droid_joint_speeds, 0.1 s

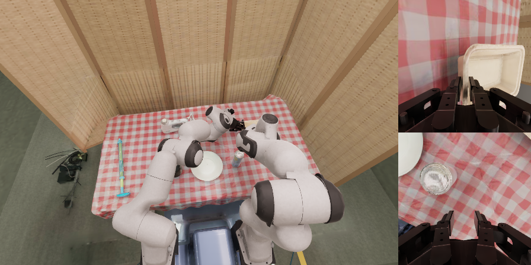R joints -25 -18 21 -156 10 139 -92, 384 -288 178, 0 0 -100, 57 -82 0, 32. L joints -21 67 -21 -66 -45 148 -36, 647 -292 42, 2 -75 -67, 1 -67 75, 13. Camera -144 36 1212, 55 -2 -83, -4 -100 -1

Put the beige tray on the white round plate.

[0.00, 0.00, 0.00, 0.00, 0.00, 0.00, 0.00, 0.62, 0.01, -0.25, 0.02, -0.14, 0.02, -0.06, -0.13, 0.85]
